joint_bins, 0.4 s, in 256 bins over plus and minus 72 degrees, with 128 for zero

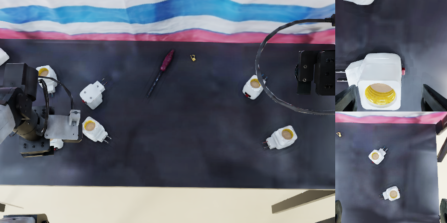R joints 16 77 100 -83 7 14, 277 -249 314, 50 2 -86, 2 -100 -1, 98. L joints 2 82 49 -54 0 86, 231 318 52, 4 0 -100, -99 -10 -4, 64. Camera -7 13 855, 36 2 -93, 1 -100 -2

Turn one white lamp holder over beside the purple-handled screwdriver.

128 128 128 128 128 128 255 128 132 130 128 128 128 164
